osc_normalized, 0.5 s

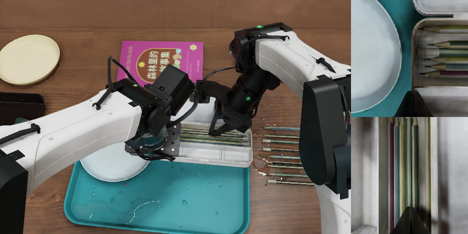R 354 -61 85, -31 46 -83, 93 -4 -37, 0. L 312 61 91, 23 1 -97, -6 -100 -2, 2. Camera 1 -14 729, 52 5 -85, 4 -100 -4

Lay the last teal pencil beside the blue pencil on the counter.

[-0.019, -0.007, -0.022, -0.009, 0.022, -0.002, 1.00, 0.000, 0.000, 0.000, 0.000, 0.000, 0.000, 1.00]
